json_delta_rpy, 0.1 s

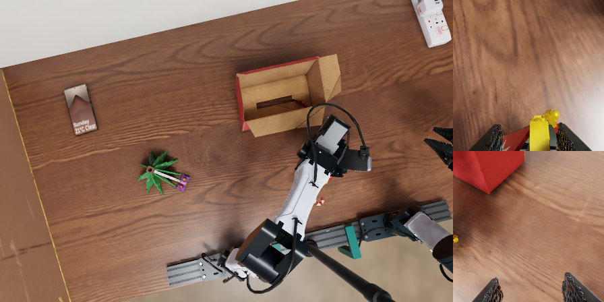R 226 -332 228, 68 45 -58, 56 -83 1, 37. L 217 -127 127, -21 -64 -74, -95 33 -2, 32. Camera 209 220 1043, 12 -3 -99, -23 -97 0

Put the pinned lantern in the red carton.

{"right": {"grip": 0.40}}
